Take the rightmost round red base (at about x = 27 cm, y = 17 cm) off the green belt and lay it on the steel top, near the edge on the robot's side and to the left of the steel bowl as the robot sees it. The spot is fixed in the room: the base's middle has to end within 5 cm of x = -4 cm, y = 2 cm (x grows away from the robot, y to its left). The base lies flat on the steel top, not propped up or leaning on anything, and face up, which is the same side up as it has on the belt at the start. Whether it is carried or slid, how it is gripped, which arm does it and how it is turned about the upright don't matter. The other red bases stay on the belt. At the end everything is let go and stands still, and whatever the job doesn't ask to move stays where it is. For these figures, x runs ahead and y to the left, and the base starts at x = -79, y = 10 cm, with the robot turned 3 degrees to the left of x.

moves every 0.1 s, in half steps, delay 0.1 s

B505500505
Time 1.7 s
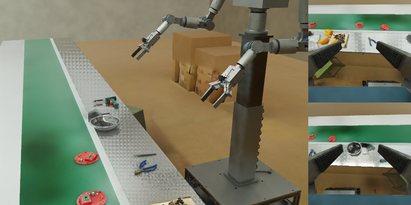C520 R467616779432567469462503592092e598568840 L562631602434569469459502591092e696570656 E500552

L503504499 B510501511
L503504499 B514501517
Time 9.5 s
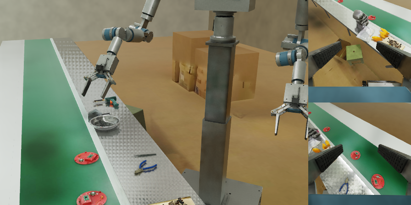C520 R436616582471567432409503542092e491568716 L626631515473569433408502540092e688570645 E500552

B505500505
hold
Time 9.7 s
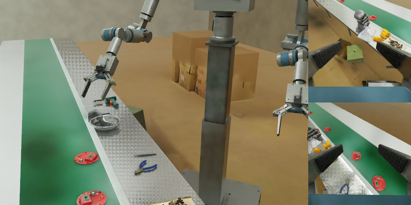C520 R437616579471567431409503541092e490568713 L627631514473569432408502539092e688570645 E500552

hold
hold
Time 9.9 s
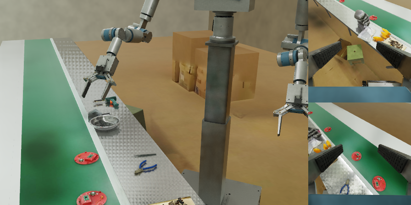C520 R437616578472567431409503541092e490568713 L628631514474569432408502538092e688570645 E500552

hold
R496506502502500499500e497498499
R488524507508500499500e492496491
R476550515515498500500e482492479
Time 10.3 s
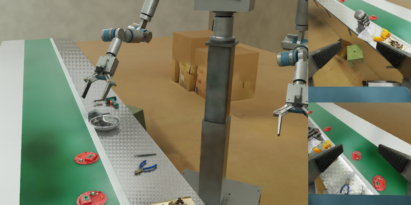C520 R437618579472568432409503541092e490568712 L628631514473569432408502538092e688570645 E500552

R464570522523498499500e474488470
R456584534530498498500e465484461
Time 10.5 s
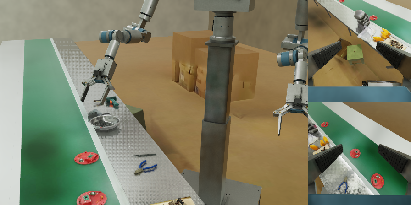C520 R434625580473573437408501540092e488567710 L628631514473569432408502538092e688570645 E500552

R452590545533498496500e462478458
R451594558536498493500e458474453
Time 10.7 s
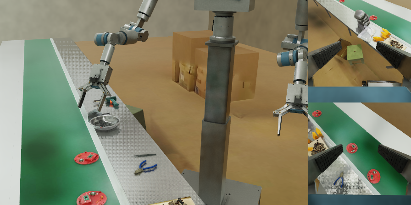C520 R430634585475580445408497539092e484565705 L627631514473569432408502538092e688570645 E500552

R452590569538496492500e454468450
R457582580539496489500e453464448
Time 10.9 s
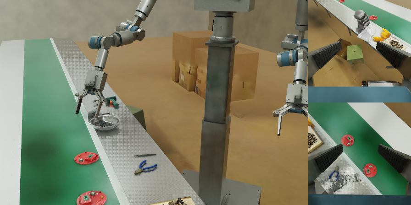C520 R425645591478587457407495537092e480562700 L627631514473569432408502538092e688570645 E500552

R466570587539498485500e453458448
R477556591538498481500e452456451
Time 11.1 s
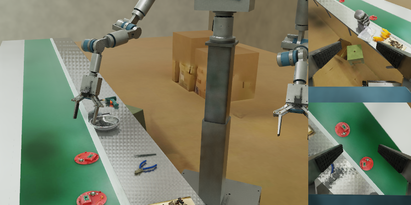C520 R421654601482594470406493535092e475558695 L627631514473569432408502538092e688570645 E500552

R488542593534496483500e457456456
R498528590531498482500e462458462
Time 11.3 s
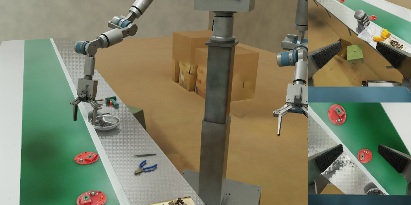C520 R419660610489598483406495533092e470554690 L627631514473569432408502538092e688570645 E500552

R508518584528498479500e463456466
R512508571522498481500e467460471
